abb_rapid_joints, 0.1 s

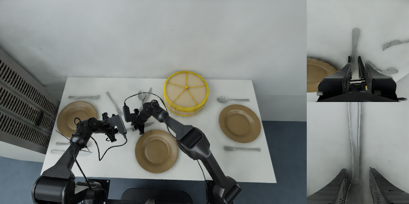R joints 43 141 -111 33 55 -80, 323 132 15, -14 47 -87, 96 28 -1, 25. L joints -4 83 -46 -27 43 80, 289 204 110, 28 -30 -91, 91 39 15, 25. Camera 12 -1 990, 43 2 -90, 1 -100 -2
T_ROB_R: MoveAbsJ [43.1,141.1,-111.3,33.1,55.0,-80.0], vmax, fine, tool0;
T_ROB_R: g_MoveTo 25.5;
T_ROB_L: MoveAbsJ [-3.6,82.9,-46.1,-26.8,42.5,80.3], vmax, fine, tool0;
T_ROB_L: g_MoveTo 25.4;

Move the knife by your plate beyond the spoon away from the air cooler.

T_ROB_R: MoveAbsJ [43.6,141.6,-111.3,35.0,54.0,-81.4], vmax, fine, tool0;
T_ROB_R: g_MoveTo 26.1;
